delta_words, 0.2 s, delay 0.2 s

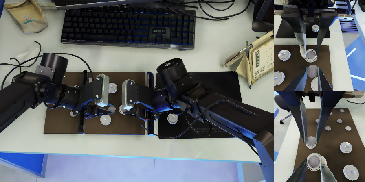R -47 783 278, -83 56 1, 2 0 100, 23. L -100 770 273, 80 60 -3, 0 -4 -100, 19. Camera 861, -3 92 39, 100 3 0

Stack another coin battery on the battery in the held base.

R right 0 tipaway 0 close 10 L right 8 up 10 away 5 tipaway 2 cw 1 tipright 3 close 7
